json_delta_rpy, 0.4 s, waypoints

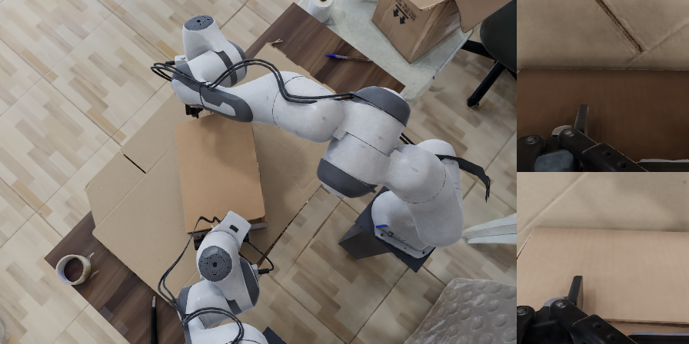R 586 -137 151, -23 23 -95, -64 -76 -3, 88. L 341 95 136, 21 -19 -96, 64 76 -1, 88. Camera 180 131 1375, 16 -18 -97, -75 -66 0

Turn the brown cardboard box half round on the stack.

{"right": {"position": {"x": 13.1, "y": 65.8, "z": -1.4}, "rotation": {"roll": -0.9, "pitch": 2.0, "yaw": 23.0}}, "left": {"position": {"x": -38.2, "y": -49.6, "z": 15.3}, "rotation": {"roll": -1.7, "pitch": -3.3, "yaw": 23.1}}}
